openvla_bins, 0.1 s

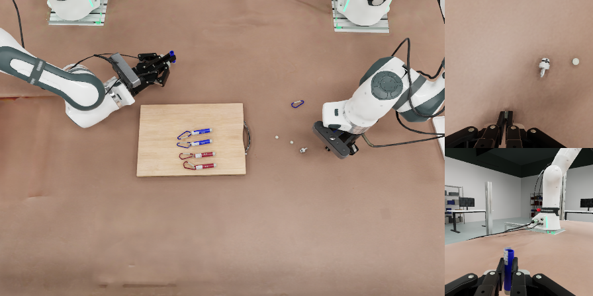R -164 -289 1089, 78 -59 20, 62 75 -24, 13. L 340 -5 1075, -9 38 92, -63 -74 25, 7. Camera 1030, 0 -32 -95

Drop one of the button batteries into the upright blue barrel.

128 128 128 128 128 128 0 127 123 115 128 128 128 1
